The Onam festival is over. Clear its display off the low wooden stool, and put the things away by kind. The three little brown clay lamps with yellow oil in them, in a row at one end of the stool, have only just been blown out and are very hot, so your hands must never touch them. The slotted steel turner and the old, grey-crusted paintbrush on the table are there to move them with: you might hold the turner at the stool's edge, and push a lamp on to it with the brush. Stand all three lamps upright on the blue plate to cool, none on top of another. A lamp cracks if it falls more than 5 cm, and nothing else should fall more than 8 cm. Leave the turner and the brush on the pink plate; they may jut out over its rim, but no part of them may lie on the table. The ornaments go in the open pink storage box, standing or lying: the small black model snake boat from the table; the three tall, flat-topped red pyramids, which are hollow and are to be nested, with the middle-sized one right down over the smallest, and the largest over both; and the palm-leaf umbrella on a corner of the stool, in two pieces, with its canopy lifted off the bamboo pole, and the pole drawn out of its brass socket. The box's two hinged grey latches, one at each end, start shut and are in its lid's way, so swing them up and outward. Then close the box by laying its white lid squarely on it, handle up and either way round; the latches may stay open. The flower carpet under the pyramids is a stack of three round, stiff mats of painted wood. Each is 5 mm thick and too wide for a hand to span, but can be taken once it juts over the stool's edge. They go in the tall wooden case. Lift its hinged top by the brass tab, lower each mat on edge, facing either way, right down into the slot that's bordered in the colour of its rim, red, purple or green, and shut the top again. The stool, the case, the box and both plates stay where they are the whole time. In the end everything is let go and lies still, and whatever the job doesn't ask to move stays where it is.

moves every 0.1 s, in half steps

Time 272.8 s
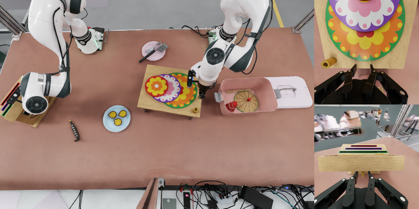C570 R315709333433569528539500592037e389616421 L558720348506600500518499598050e609598439

L497510512500502509500
L497512510500502509500
L497514510500502509500
L496510507500502509500
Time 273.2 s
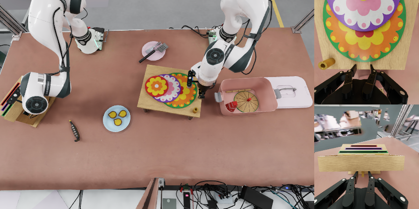C570 R315709333433569528539500592037e389616421 L558722348506600500518499598050e609598439

L496506507500502509500
L497502505501500507500
L499500506499500506500
L499500506501500507500
L499500506499500506500
L498500508501502507500
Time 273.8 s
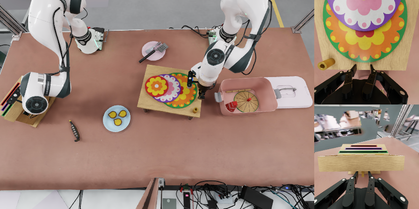C570 R315709333433569528539500592037e389616421 L558722348505600499518500598050e609598439

L497500510
L499500511
L499500511
L499500511
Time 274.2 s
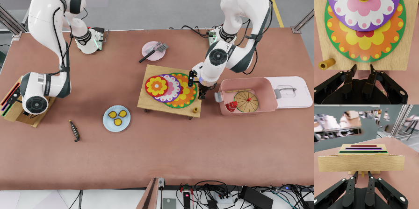C570 R315709333433569528539500592037e389616421 L558722348502600499518500598050e609598440

L499500511
L500500509
L499500506
hold
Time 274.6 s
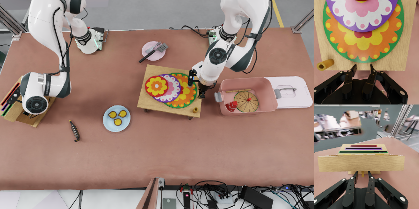C570 R315709333433569528539500592037e389616421 L558722349502600499519500598050e609598440

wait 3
L498502499
L496502500
L493502501
L488504501
L483504503
L478502505
L469502505
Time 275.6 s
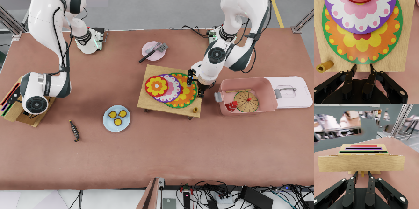C570 R315709333433569528539500592037e389616421 L556722350502600499520500598050e609598441

L462504504
L457508501
L451508501
L447512499
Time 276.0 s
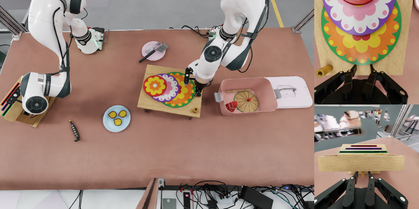C570 R315709333433569528539500592037e389616421 L553722352502600499520500598050e608598441

L444508497
L440508495
L439510493
L437510492
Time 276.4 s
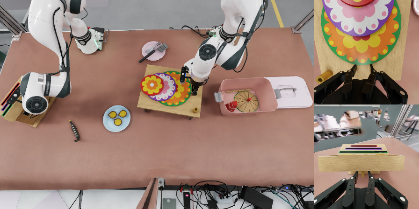C570 R315709333433569528539500592037e389616421 L548722354502600499520500598050e607598441

L436506491e476518468
L427504491
L425500490e474520467
L416496490
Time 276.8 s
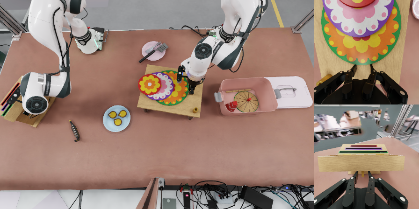C570 R315709333433568528539500592037e389616421 L542722355502600500520500598050e605599440

L421498488
L434502485
L443508484
L444514486
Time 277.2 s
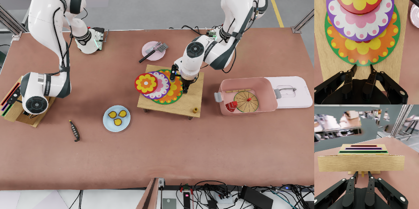C570 R315709333433568528539500592037e389616421 L534721357501600500519500598050e603600439

L444520486
L444514488
L437512487e469526463
L428510487
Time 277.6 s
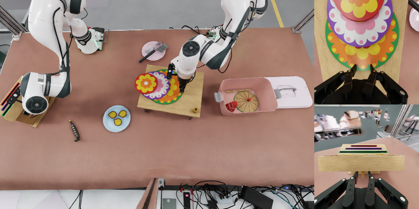C570 R315709333433568528539500592037e389616421 L529721358501600500519500598050e601600438

L438514485
L454518480
L471520477498498495500
L475514479496498494500
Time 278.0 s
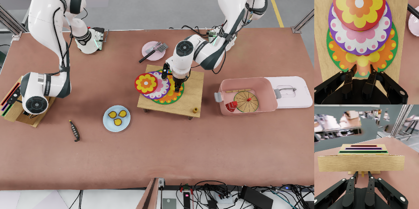C570 R315709333433568528539500592037e389616421 L524721359500600501519499598050e599602436

L472514480495498496500
L469514481495498496500
L467518482495498496500
L472520480496498494500
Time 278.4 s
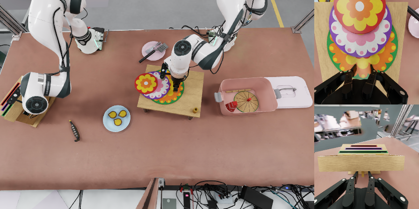C570 R315709333433568528539500592037e389616421 L522721359500600501518499598050e598602436

L477520478
L482520478
L485520477
L485520477
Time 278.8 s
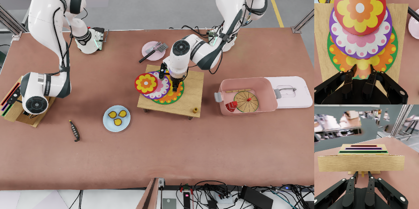C570 R315709333433568528539500592037e389616421 L521721359501600501518499598050e598603436

L500500500500500500500
hold
hold
hold
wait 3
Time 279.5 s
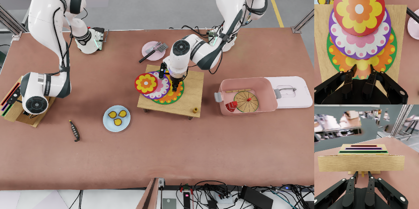C570 R315709333433568528539500592037e389616421 L520721360500600501518499598050e598603435

L503500495
L503500495
L503500495
L503500495
L503500495
L503500495
L503500495
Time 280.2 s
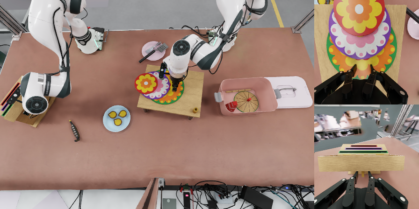C570 R315709333433568528539500592037e389616421 L520721360500600501518499598050e598603435

L503500495
L512454493
L522410491499500502500
L544370483501500507500
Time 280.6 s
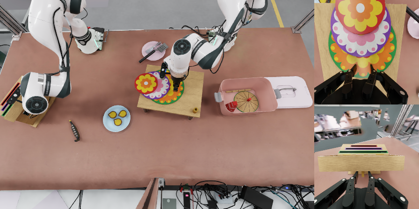C570 R315709333433568528539500592037e389616421 L523717359501600501518499598050e600601437

L559344480501500516500
L571336481504502524500
L576342486507502528500
L579352488507502530500
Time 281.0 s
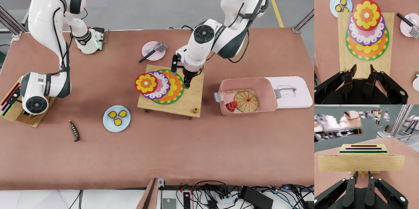C570 R315709333433568528539500592037e389616421 L534695353494600501517500599050e608596446

L576360490507504530500
L571364490507504532500
L568362489507504532500
L538396494505504527500
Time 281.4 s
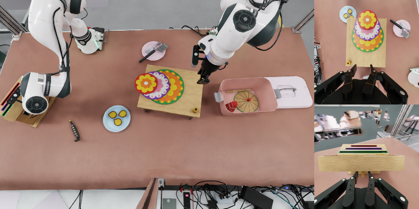C570 R315709333433568528539500592037e389616421 L549677350484599503516500599050e614593454

L510432498504504520500
L484464506504506515500
L470482507505506513500
L471486506503506512500
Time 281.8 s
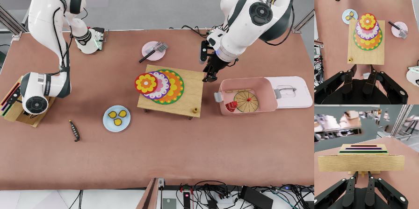C570 R315709333433568528539500592037e389616421 L552672350481598503516500599050e616593457

L471486506503506512500
L477486502502504510500
L482488500501502507500
L490492497
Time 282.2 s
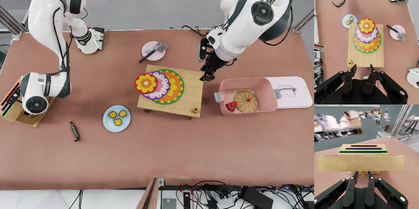C570 R315709333433568528539500592037e389616421 L548671351477597504518500598050e616593457

L497496496
hold
L504502497
hold
